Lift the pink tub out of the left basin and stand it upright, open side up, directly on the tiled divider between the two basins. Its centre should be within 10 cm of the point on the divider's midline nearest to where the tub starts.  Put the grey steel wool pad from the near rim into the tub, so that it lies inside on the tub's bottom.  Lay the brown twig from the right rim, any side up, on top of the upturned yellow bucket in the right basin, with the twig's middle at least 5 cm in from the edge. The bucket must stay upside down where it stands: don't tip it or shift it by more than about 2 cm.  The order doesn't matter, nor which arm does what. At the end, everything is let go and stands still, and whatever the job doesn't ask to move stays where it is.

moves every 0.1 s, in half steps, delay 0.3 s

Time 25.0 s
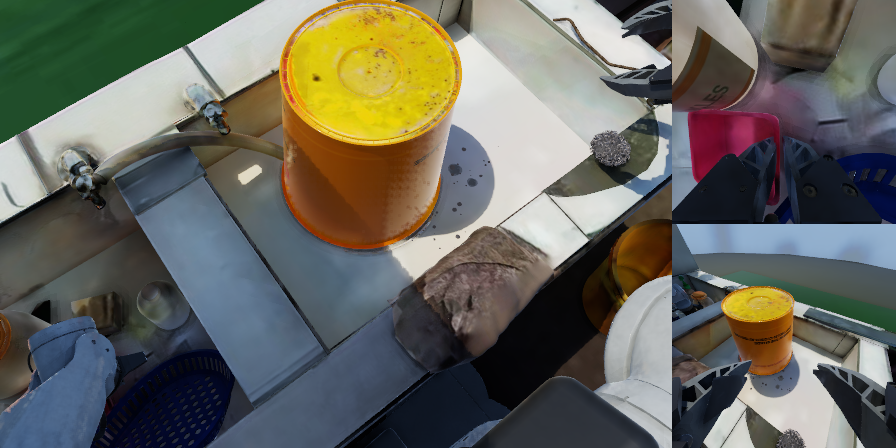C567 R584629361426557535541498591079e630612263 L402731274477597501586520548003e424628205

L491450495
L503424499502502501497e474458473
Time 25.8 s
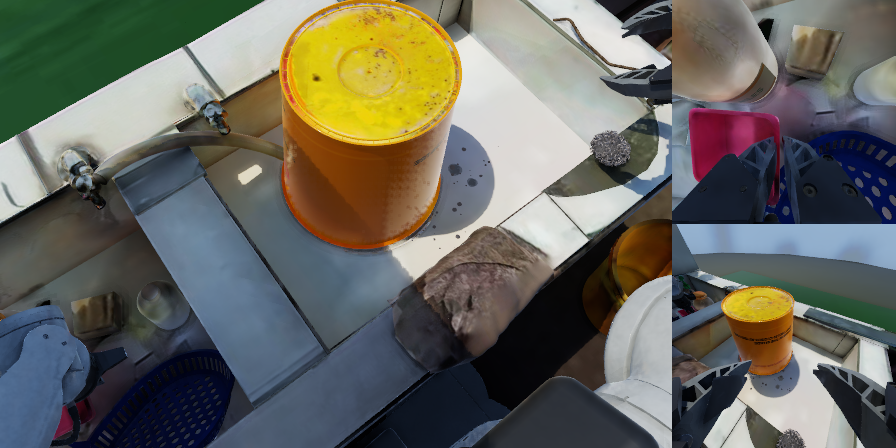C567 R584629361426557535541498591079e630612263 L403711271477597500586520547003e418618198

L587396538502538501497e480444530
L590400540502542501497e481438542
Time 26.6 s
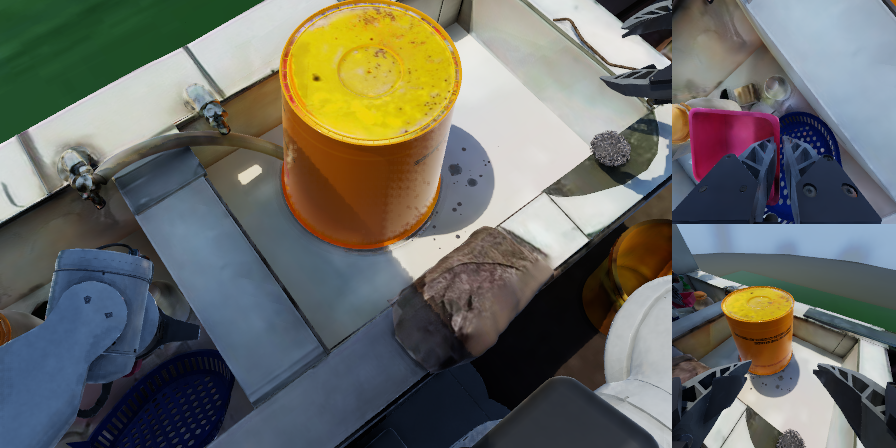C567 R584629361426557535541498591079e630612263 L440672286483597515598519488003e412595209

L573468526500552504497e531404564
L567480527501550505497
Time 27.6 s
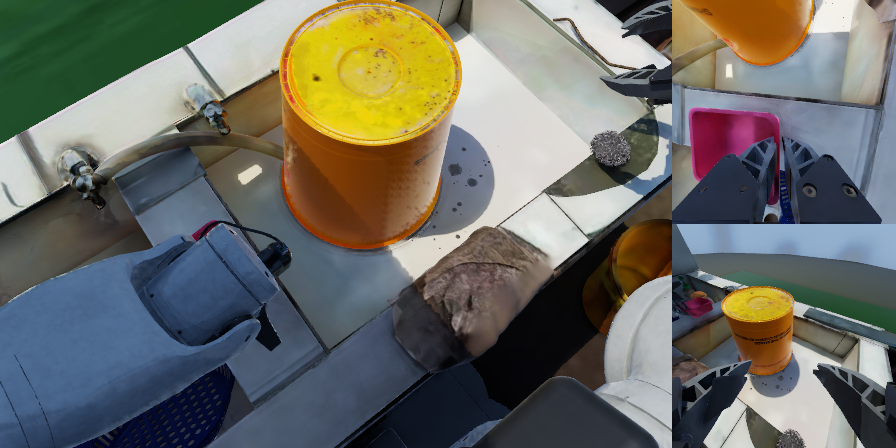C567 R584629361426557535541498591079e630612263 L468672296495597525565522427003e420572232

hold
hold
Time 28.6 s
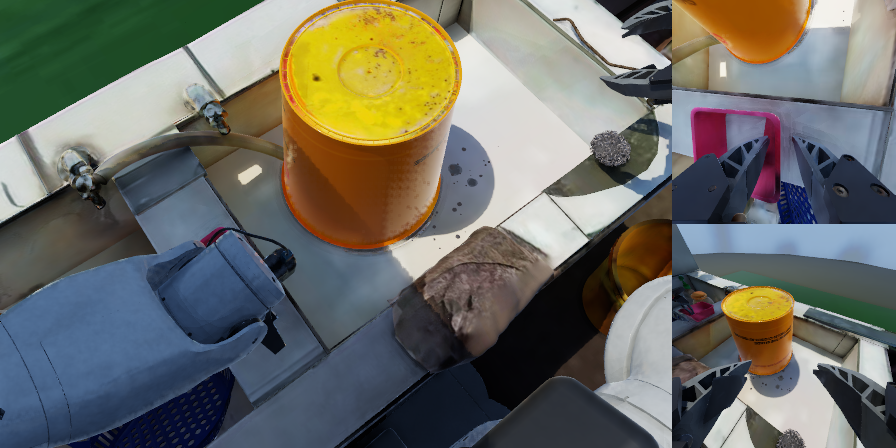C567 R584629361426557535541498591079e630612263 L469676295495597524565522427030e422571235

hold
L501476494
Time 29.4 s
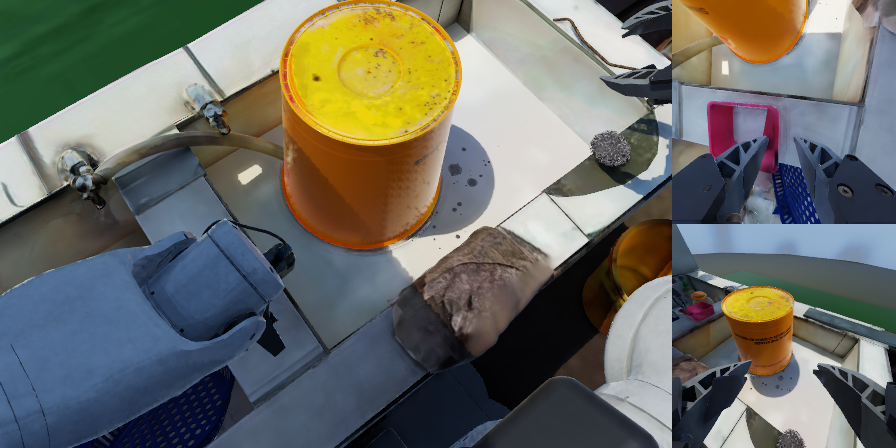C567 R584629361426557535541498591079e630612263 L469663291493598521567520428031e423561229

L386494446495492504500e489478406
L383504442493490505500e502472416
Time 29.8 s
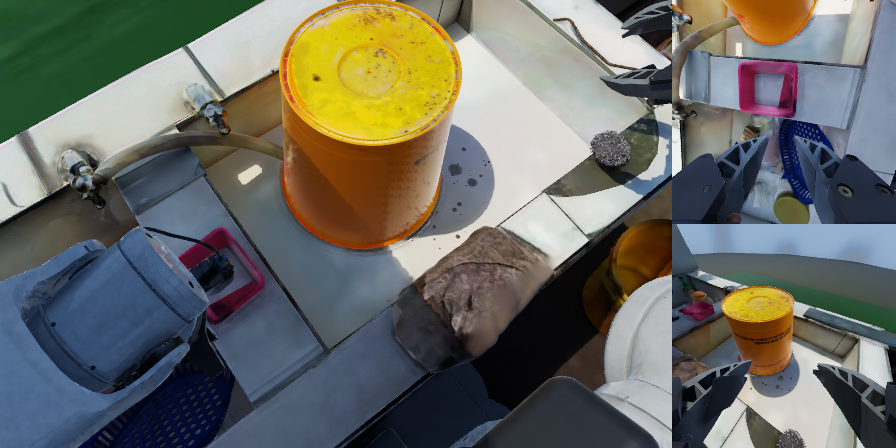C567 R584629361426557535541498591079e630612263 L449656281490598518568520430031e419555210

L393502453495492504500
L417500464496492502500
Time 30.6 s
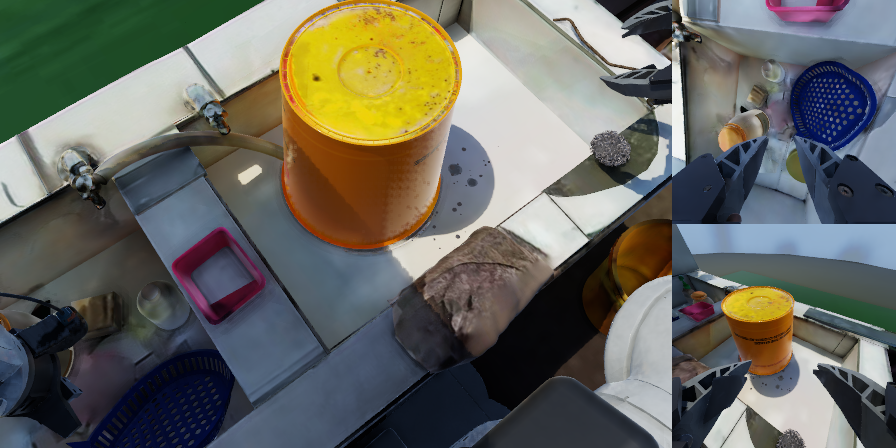C567 R584629361426557535541498591079e630612263 L419656268485598513572520433031e422549194

R507512516498504499495
R517526531498508499495
R529544554498514496489
R536556569496516495492
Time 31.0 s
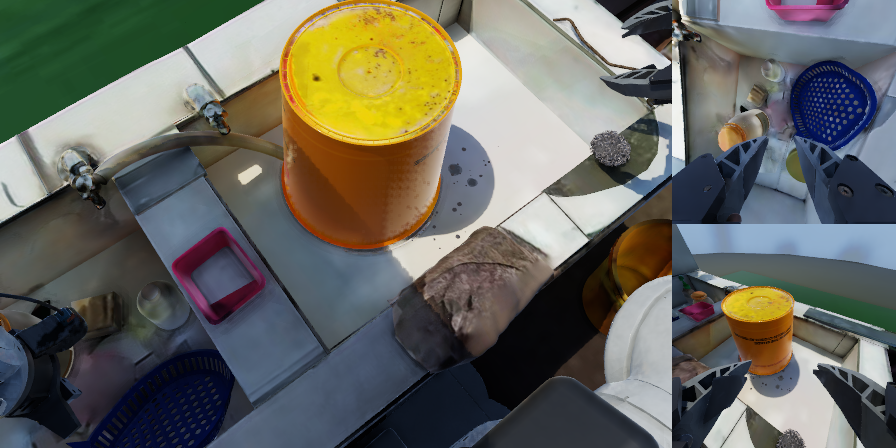C567 R584630362426558535542498591078e630612264 L419656268485598513572520433031e422549194

R540566578494518494487e500484548
R545572583494520494490e496484555
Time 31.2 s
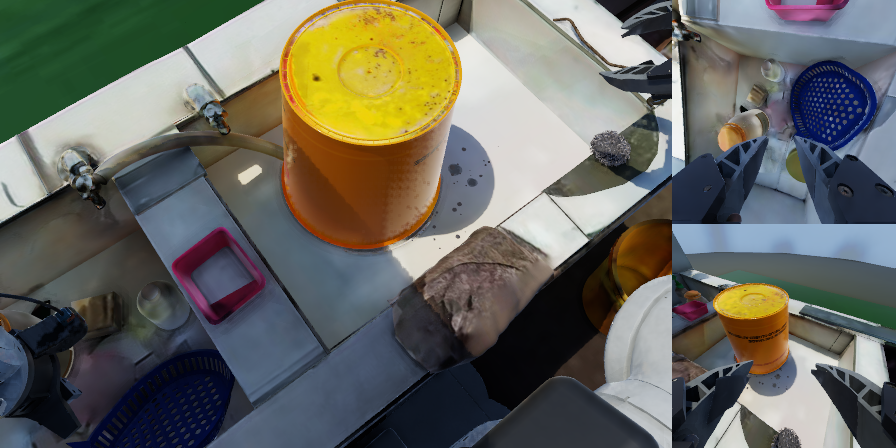C567 R587634367429559538546498589071e629612266 L419656268485598513572520433031e422549194

R546576581492520493486
R545576583492520493490
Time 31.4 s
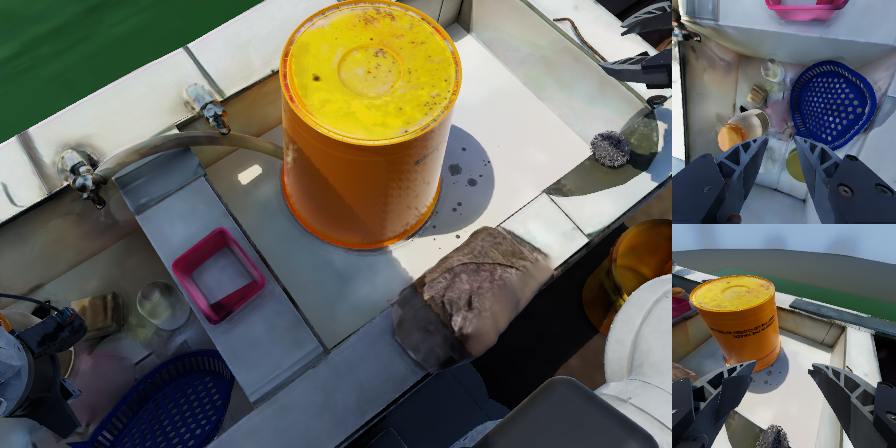C567 R590639373431560541551499586066e629611269 L419656268485598513572520433031e422549194

R543576582494520494486
R542578579494522494490
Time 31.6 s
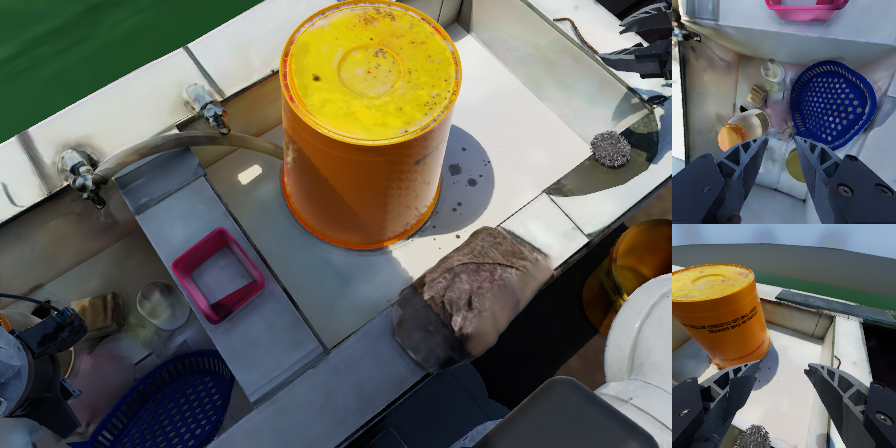C567 R596649383437563545558500581054e629610277 L419656268485598513572520433031e422549194

R539576573494522494486
R535570568494518494491
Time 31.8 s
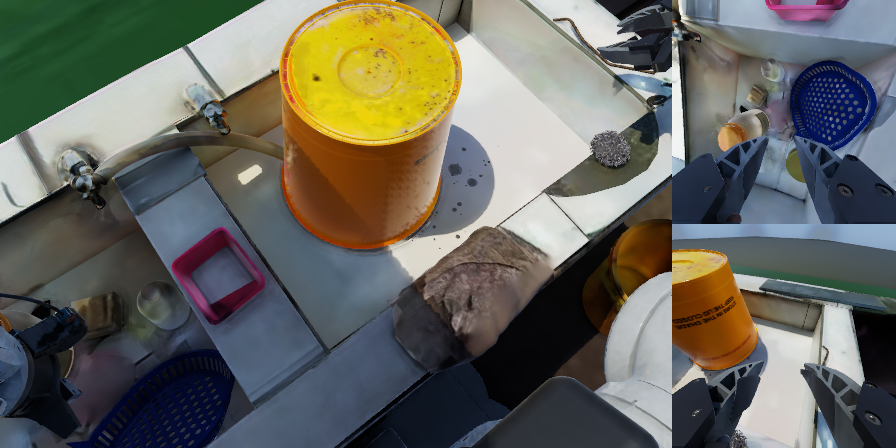C567 R601656392442565549564500577046e627609283 L419656268485598513572520433031e422549194

R527554550496514495491
R522538538498512496495
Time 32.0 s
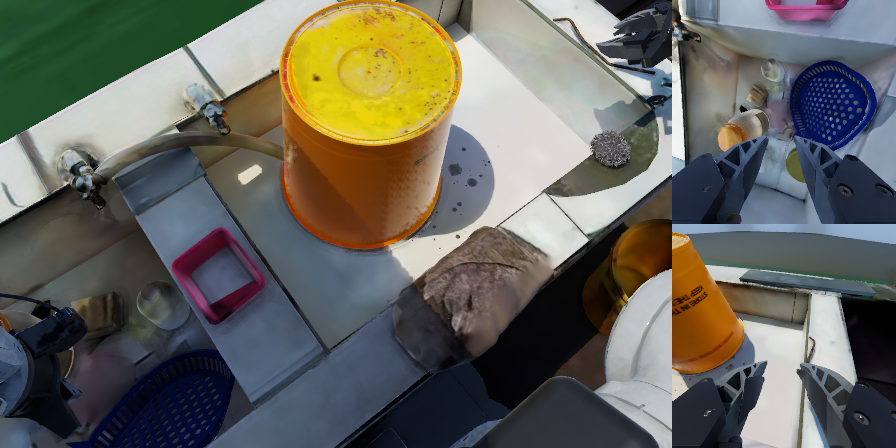C567 R605664399447568552570500571037e624607290 L419656268485598513572520433031e422549194

R509518521
R501502510
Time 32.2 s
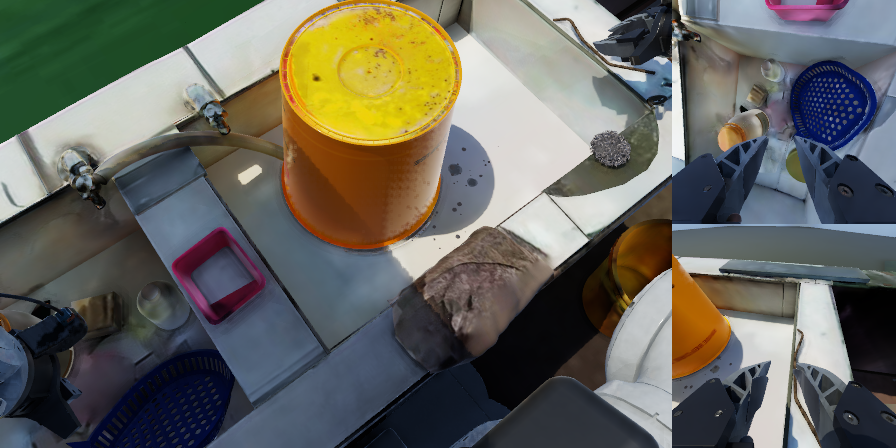C567 R608671405451570553574500567031e622607296 L419656268485598513572520433031e422549194

R500496504
hold
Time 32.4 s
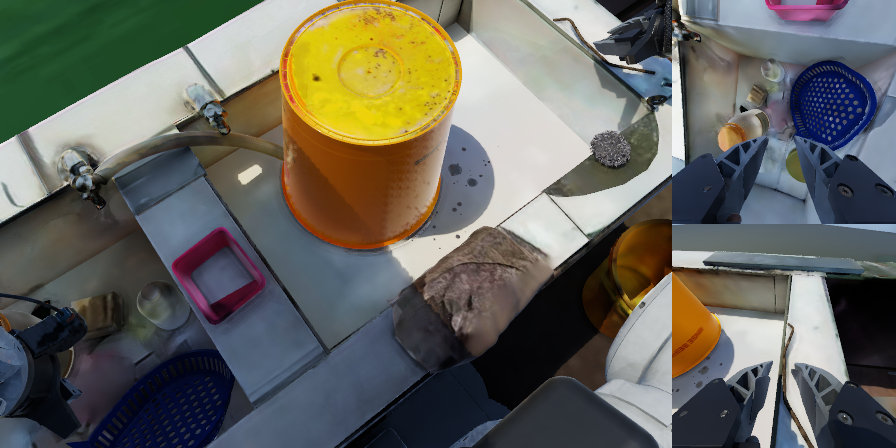C567 R609674407453570554576501565028e620607299 L419656268485598513572520433031e422549194

hold
hold
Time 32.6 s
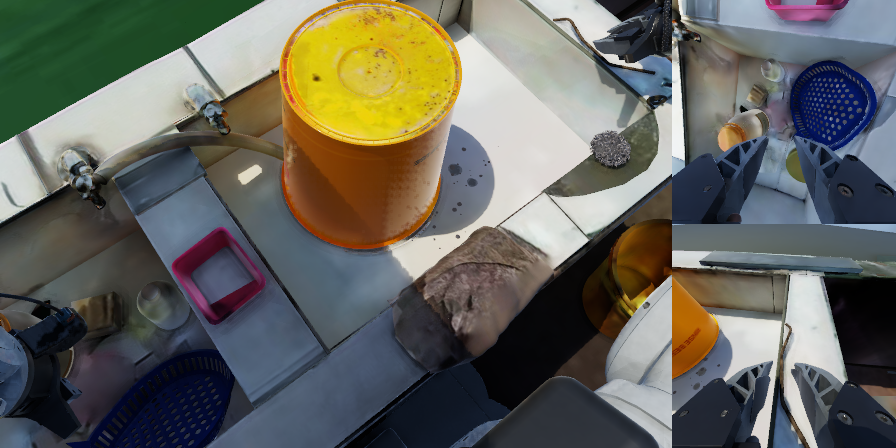C567 R609673407453570554576500565028e619607299 L419656268485598513572520433031e422549194

hold
R497512501
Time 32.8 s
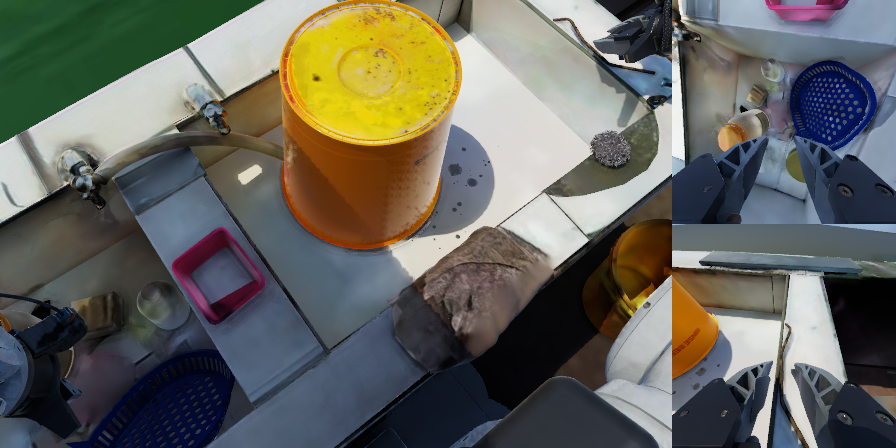C567 R609673407453570554576500565028e619607299 L419656268485598513572520433031e422549194

R493526500
R496530500
R498526499
R498520499
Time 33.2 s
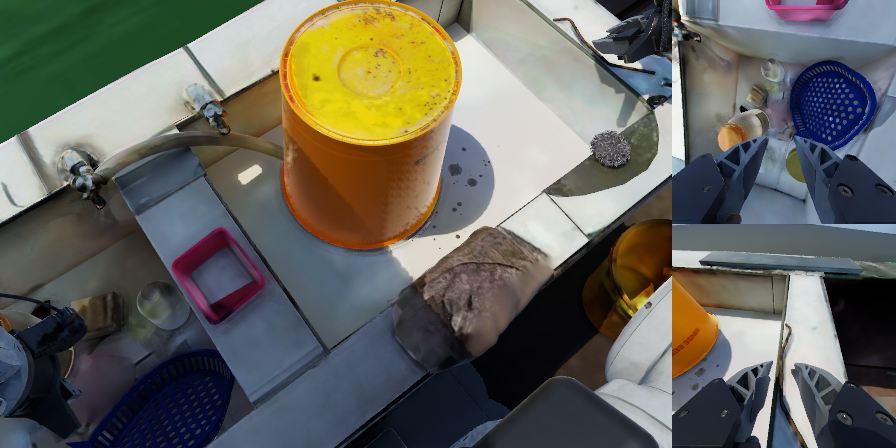C567 R609675407453570554576500566028e619608300 L419656268485598513572520433031e422549194

R498520499
R500512500
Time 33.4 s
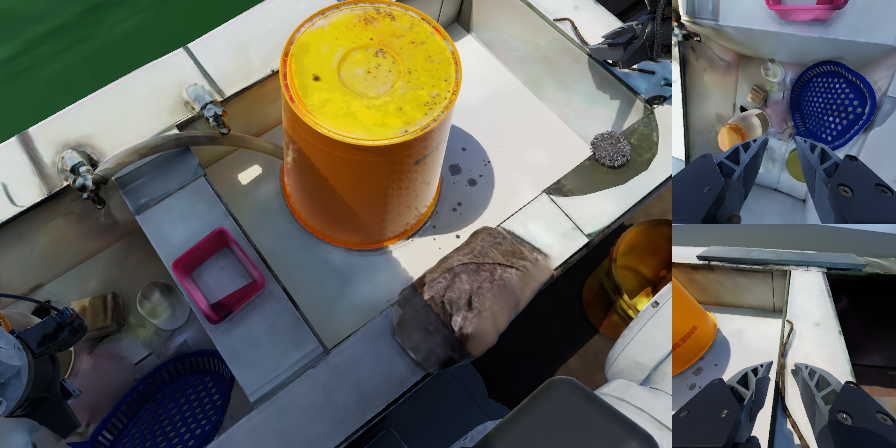C567 R608677407453570554576500565028e618609300 L419656268485598513572520433031e422549194

R498506499
hold
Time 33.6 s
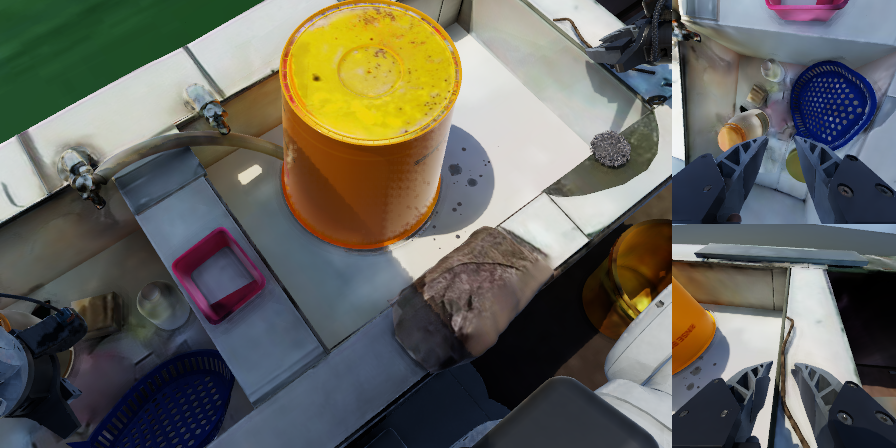C567 R608679407453570554576500565028e617610301 L419656268485598513572520433031e422549194

hold
R498504499498498499485
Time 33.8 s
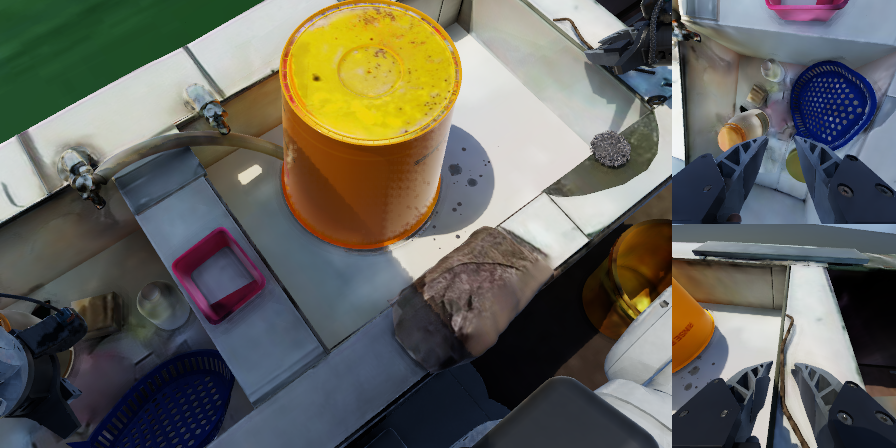C567 R608680407453570554576500565028e617611301 L419656268485598513572520433031e422549194

R498504499498498499485
R500502500500500500478
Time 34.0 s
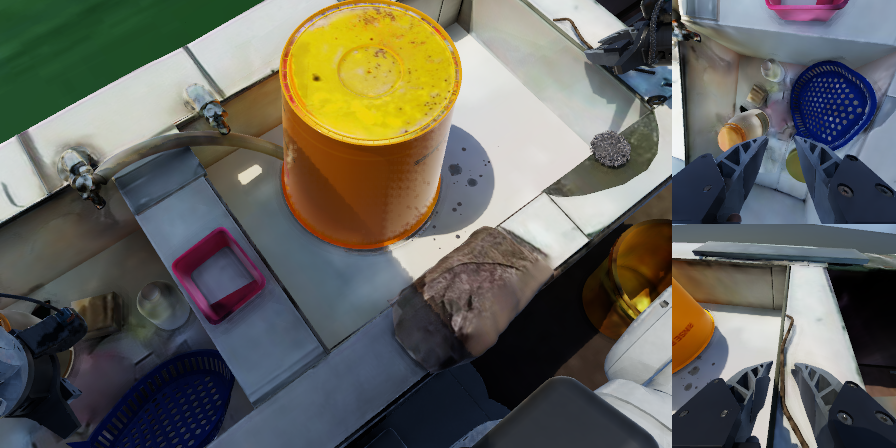C567 R608680407453570554576500565028e617611301 L419656268485598513572520433031e422549194

R500500500500500500486
hold
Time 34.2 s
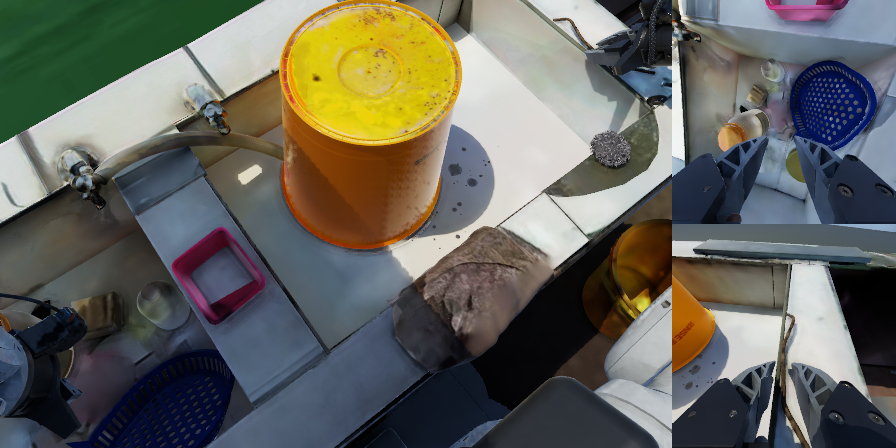C567 R608681407453570553575500566014e617611301 L419656268485598513572520433031e422549194

hold
hold
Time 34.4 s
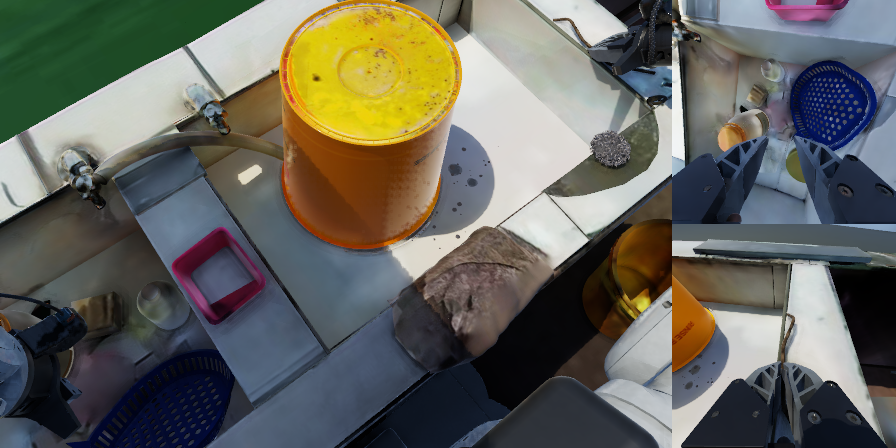C567 R608681407453570553575500566004e616611301 L419656268485598513572520433031e422549194

R498478496500494500497
R493452496499488502497
R477416496498480503497
R463398493497474505497
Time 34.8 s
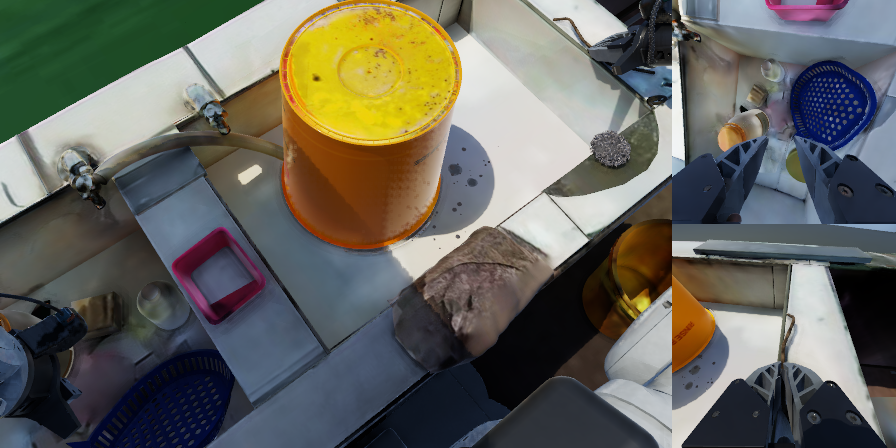C567 R608680407452570553575501566004e617610301 L419656268485598513572520433031e422549194

R433402489497468505497
R408416484498468503497
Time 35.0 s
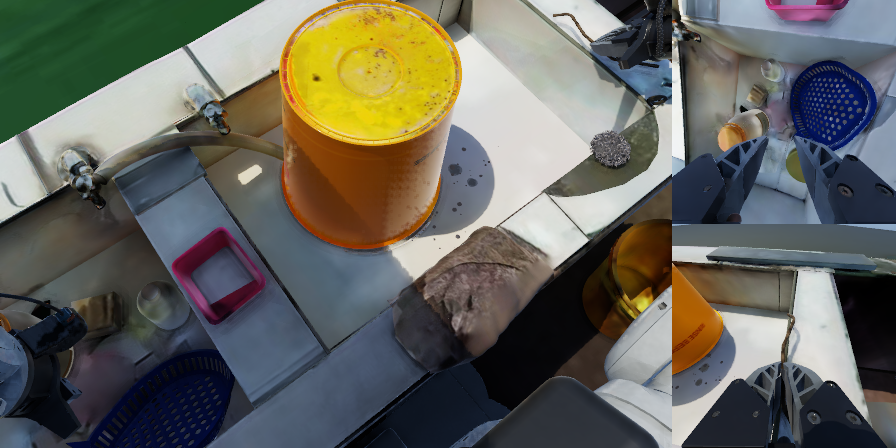C567 R606672406447570548569503572004e617606302 L419656268485598513572520433031e422549194

R387430479500468504497
R382442476498470503497
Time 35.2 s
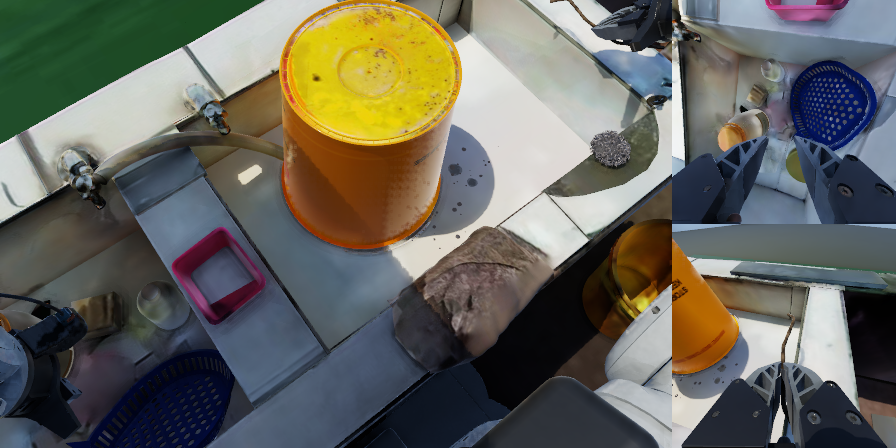C567 R601664405442570543563505577004e618603303 L419656268485598513572520433031e422549194

R381450474499472502497
R377448473501472503497
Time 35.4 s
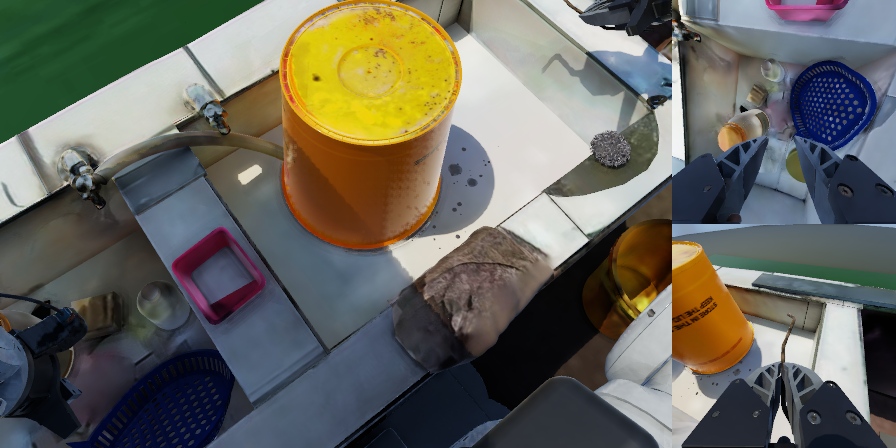C567 R591656403437569536554506584004e618599304 L419656268485598513572520433031e422549194

R376452466501472503497
R381456462502472501497
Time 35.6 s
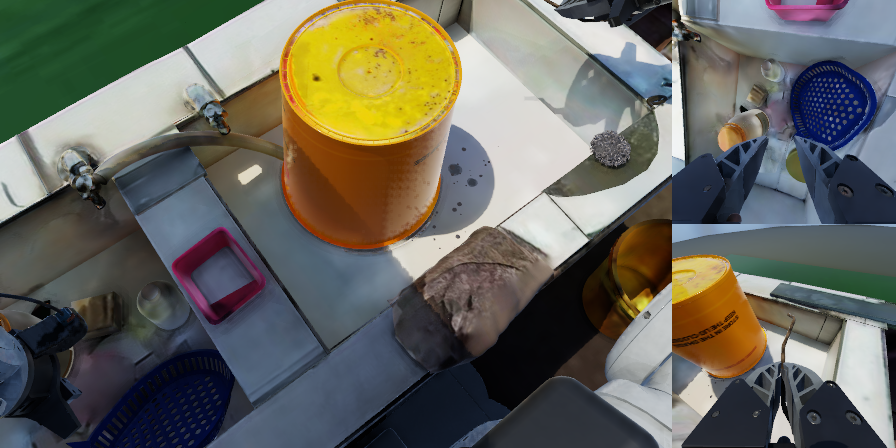C567 R576649400432568527543507590004e618596305 L419656268485598513572520433031e422549194

R382460453503472499497
R387466447504472498497
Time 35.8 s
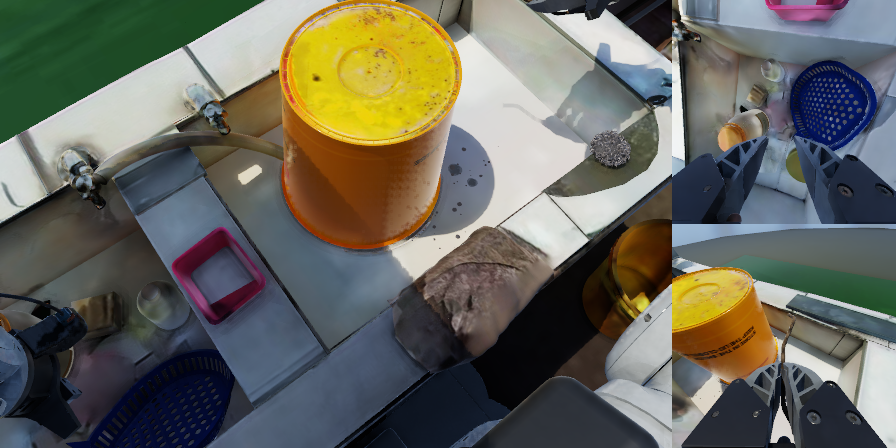C567 R564645397429567520534508594004e617593306 L419656268485598513572520433031e422549194

R385470439504474498497e490546506
R392484431504474493497e487590506
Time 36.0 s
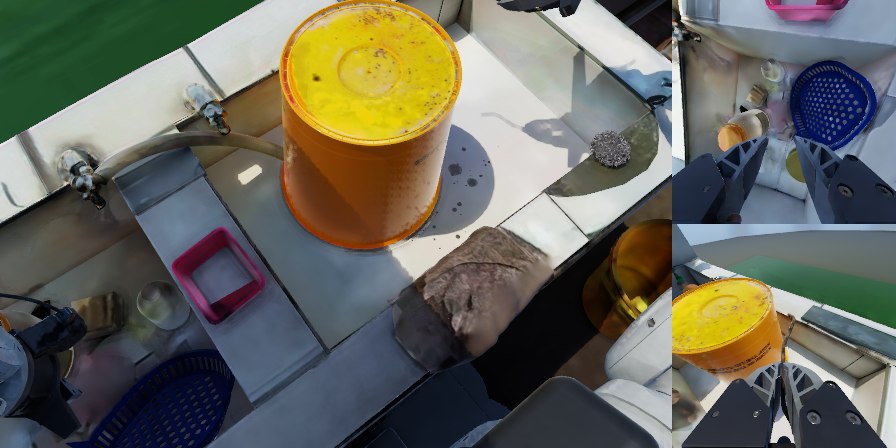C567 R552640392427567514525507597004e617587308 L419656268485598513572520433031e422549194

R380488415504474493497e485620505
R363482401506472494497e475630511
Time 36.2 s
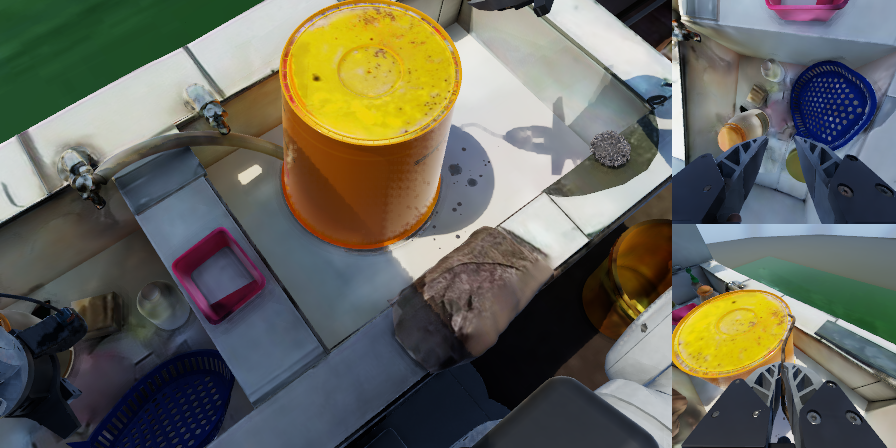C567 R541636388426566510517505598004e616584309 L419656268485598513572520433031e422549194

R358498398507468492497e459650520
R356518397505466491497e440668528
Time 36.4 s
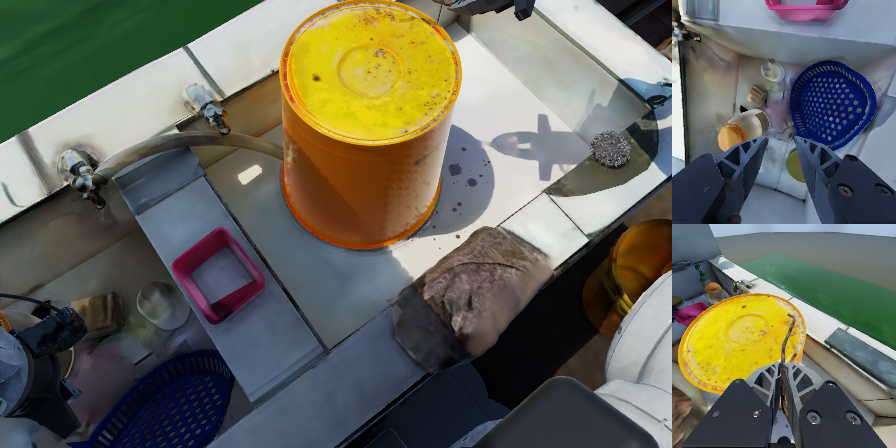C567 R534635384426567506512504599004e615584309 L419656268485598513572520433031e422549194

R378542414503470495497e436678528
R412560436499474497497e439686518
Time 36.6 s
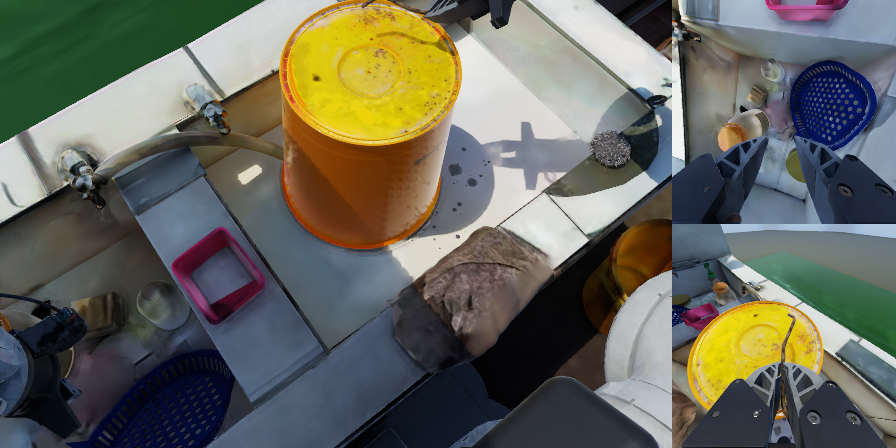C567 R527633379427568504507502600004e614585310 L419656268485598513572520433031e422549194

R468558472498488496497e454686499
R495542497e468686487
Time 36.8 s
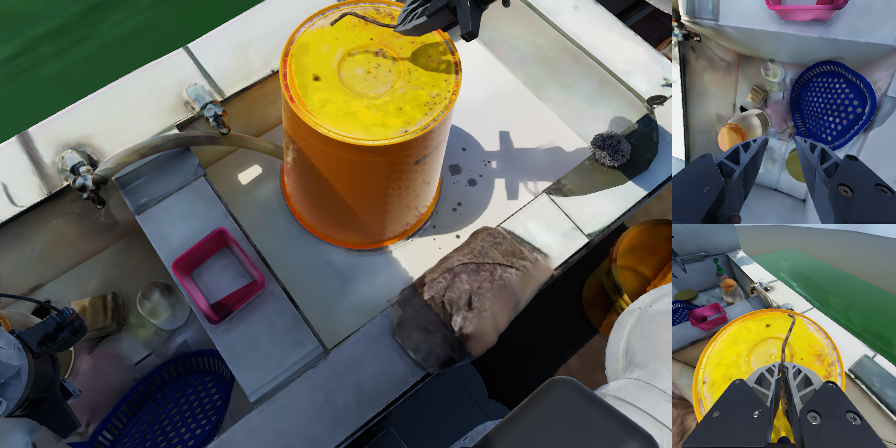C567 R512635370428569497495499600004e611585314 L419656268485598513572520433031e422549194

R500522500e473686482
R500508500e476684482
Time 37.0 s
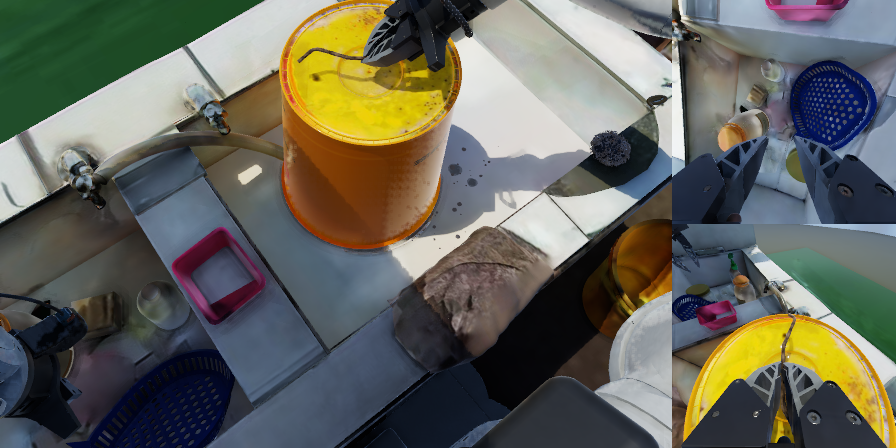C567 R508641367429570493490500599004e608586316 L419656268485598513572520433031e422549194

Re477684480
Re477684480
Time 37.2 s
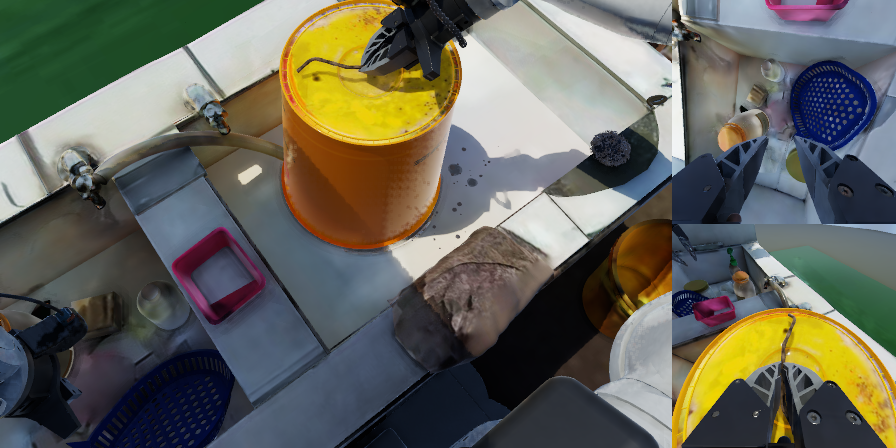C567 R508644367429570493490500599004e608586316 L419656268485598513572520433031e422549194

Re477684480
Re477684480
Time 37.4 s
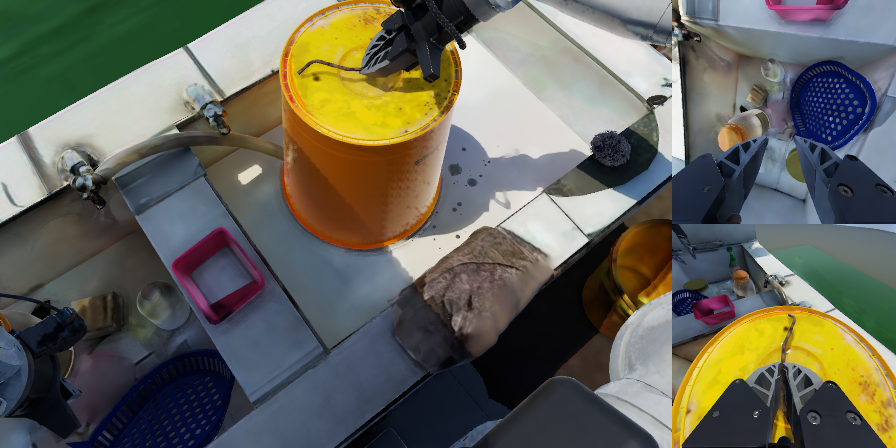C567 R508644367429571493490500599004e608586316 L419656268485598513572520433031e422549194

Re477684480
Re477684480
R498500499499500502523
R498500499500500500523
R502502501500500500516
R502500501
hold
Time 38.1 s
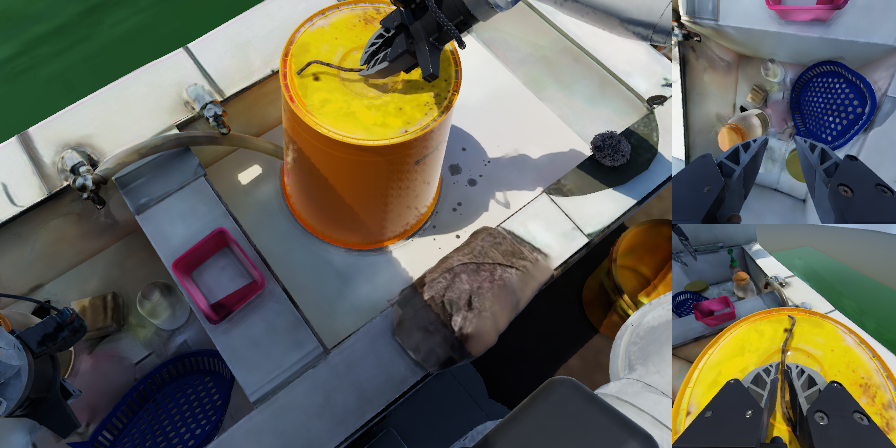C567 R508644367429570492490500599024e608586316 L419656268485598513572520433031e422549194

hold
hold
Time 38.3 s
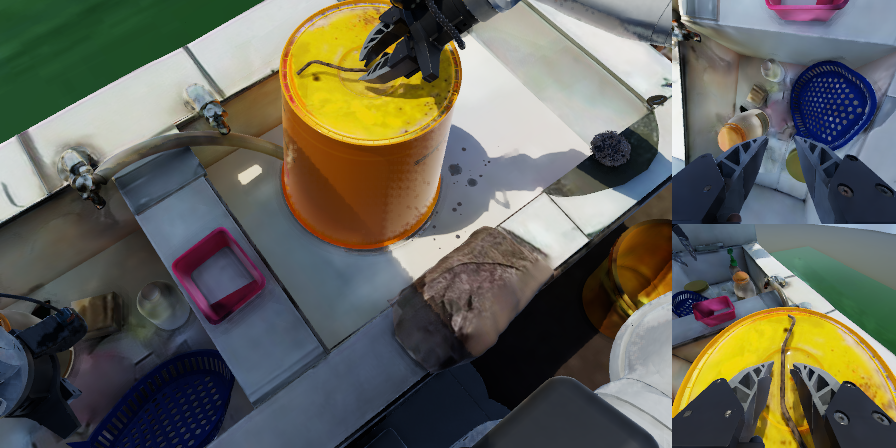C567 R508644367429570493490500599025e608586316 L419656268485598513572520433031e422549194

R505478499
R508454498502502501500
R542444499503504502508
R576450495503504502508
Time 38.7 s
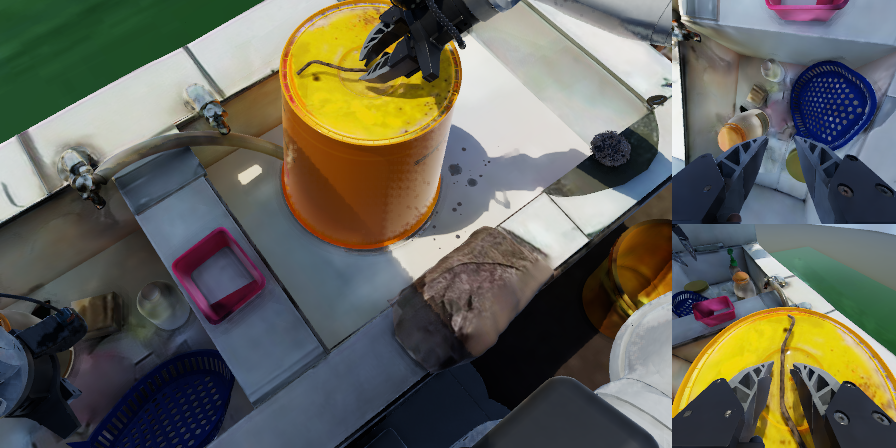C567 R508643366429570492489501599025e608586316 L419656268485598513572520433031e422549194

R609482498503506499517
R620510495504506498513
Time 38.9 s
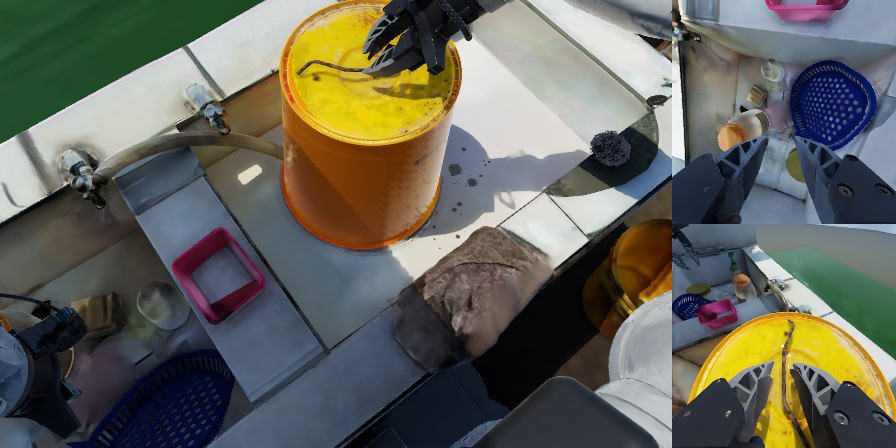C567 R510639366429570493490500600027e610586314 L419656268485598513572520433031e422549194

R629524493501508494519
R629526491500510493513
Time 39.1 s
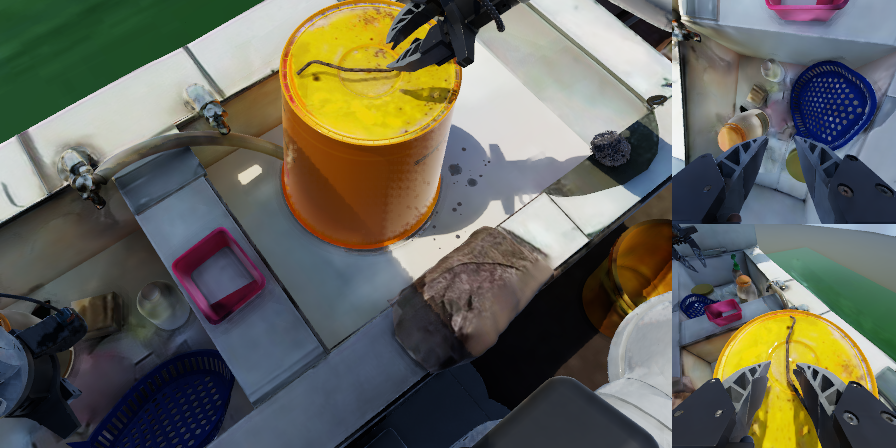C567 R522635365429570495491499600038e617586308 L419656268485598513572520433031e422549194

R627530492500510493520e536548433
R627532492500510491514e530556436
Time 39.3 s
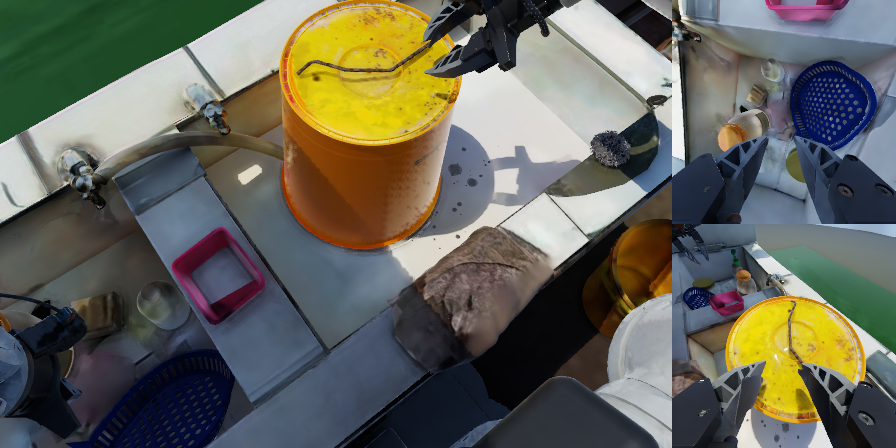C567 R531637365429571496493498600048e621587303 L419656268485598513572520433031e422549194

R619530494501512494515e523550439
R619534494500514493509
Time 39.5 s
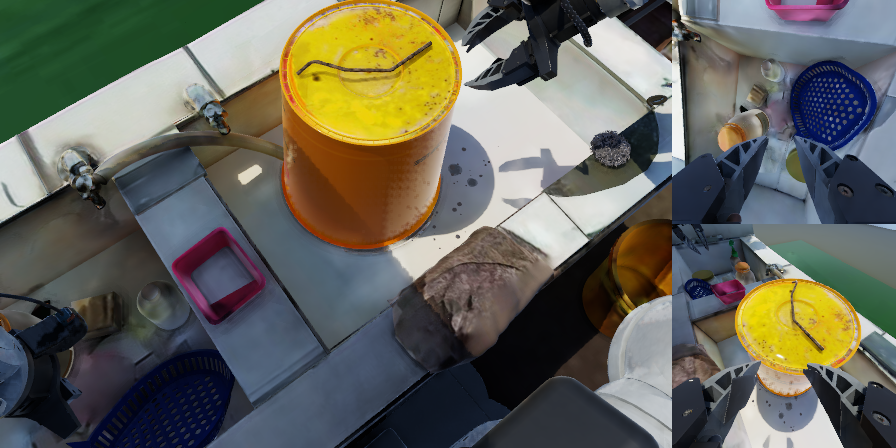C567 R548641363433574498496499600063e626590294 L419656268485598513572520433031e422549194

R619544490497514489505
R620552488497514485500
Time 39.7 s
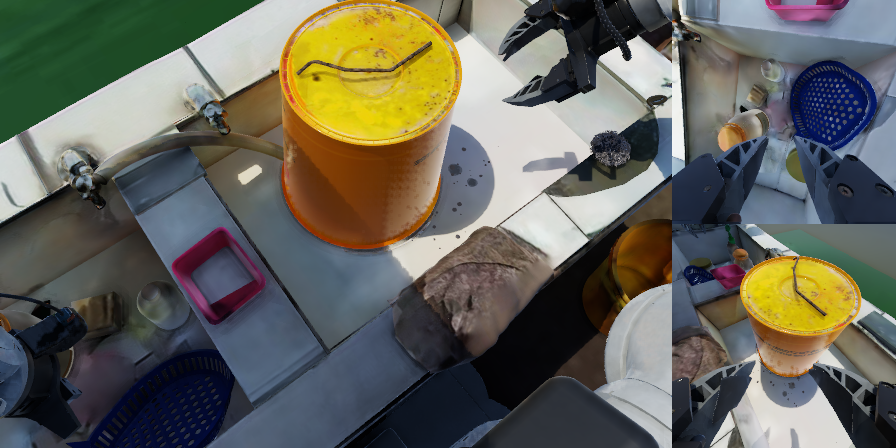C567 R557644363435576500499499600071e628594290 L419656268485598513572520433031e422549194

R619558485498514480500
R616562483496516479500
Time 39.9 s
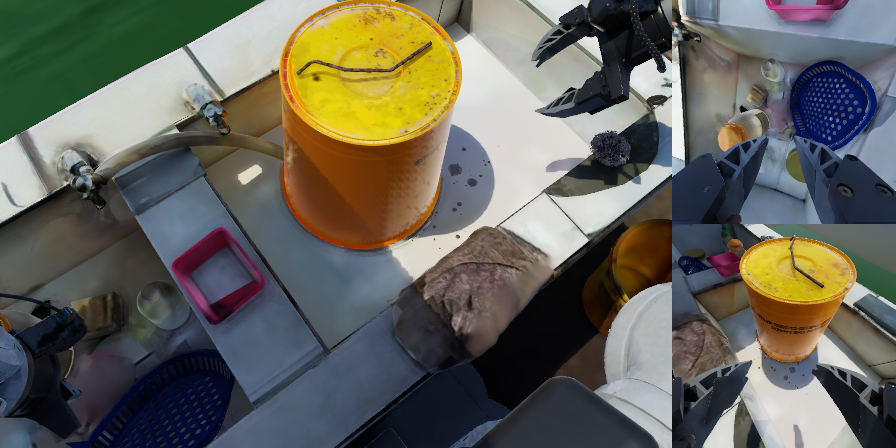C567 R572649362438579503504499600078e630597283 L419656268485598513572520433031e422549194

R609560482496516479500e506512469
R602558482495516476500e503514474
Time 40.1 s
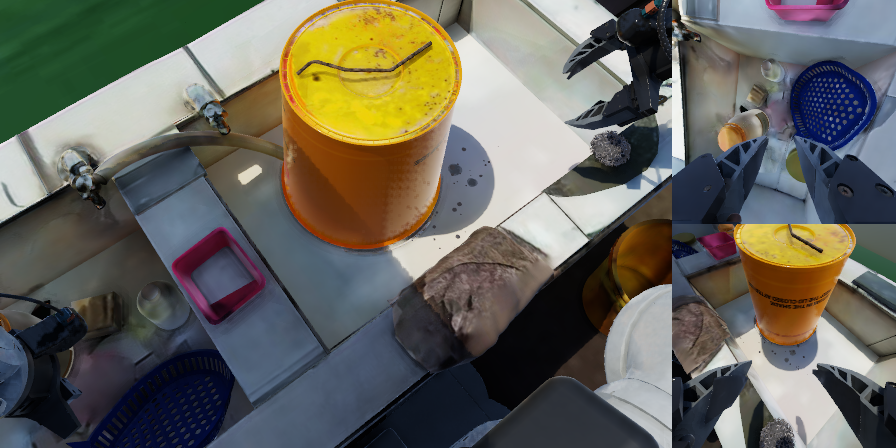C567 R585655360444583506509499600078e631597279 L419656268485598513572520433031e422549194

R574542487496512484500
R552530493497510489500
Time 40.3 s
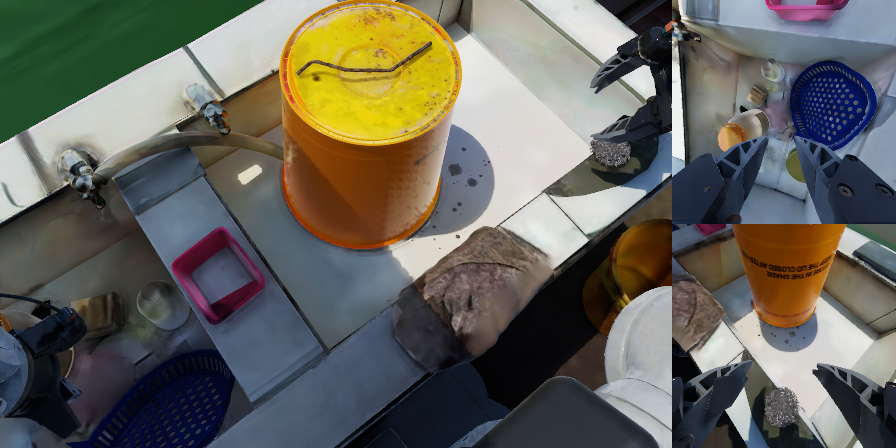C567 R596661359452587507515500599078e632598276 L419656268485598513572520433031e422549194

R529518498500506493500
R511508497
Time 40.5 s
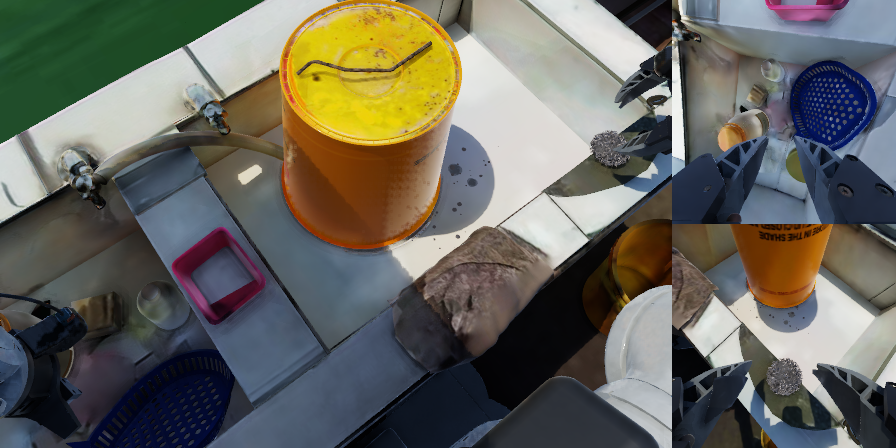C567 R604665357458590508519501598078e632599275 L419656268485598513572520433031e422549194

hold
hold
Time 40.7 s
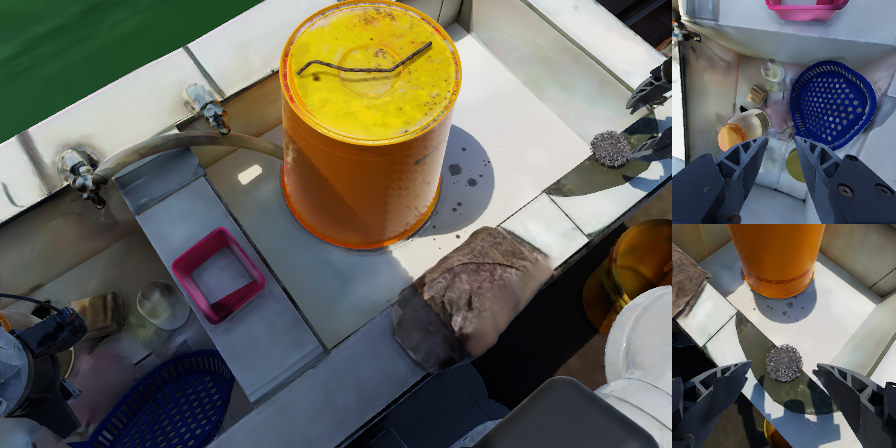C567 R607667357460591508521500598078e632599274 L419656268485598513572520433031e422549194

hold
hold
